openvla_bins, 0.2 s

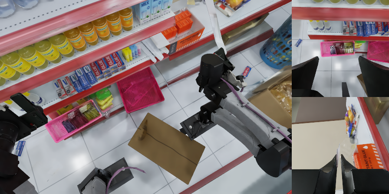R 329 -198 639, 71 -62 34, -9 40 91, 7. L -356 55 428, -43 -50 75, 86 -47 18, 87. Camera 1154, 0 -34 -94

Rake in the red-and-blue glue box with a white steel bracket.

147 127 131 124 132 144 0 128 128 128 128 128 128 255
